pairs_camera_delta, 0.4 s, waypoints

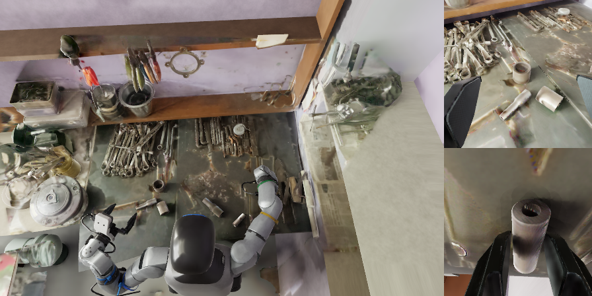R 187 245 1137, 3 74 68, 99 -13 11, 27. L -343 221 928, 37 -64 68, 93 33 -19, 82. Camera 1119, 2 -49 -87

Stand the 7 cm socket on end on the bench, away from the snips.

R: position x=-44 y=-46 z=-37 rotation rx=+17.6 ry=-11.6 rz=-10.0 grip=-14 | L: position x=+0 y=+0 z=+0
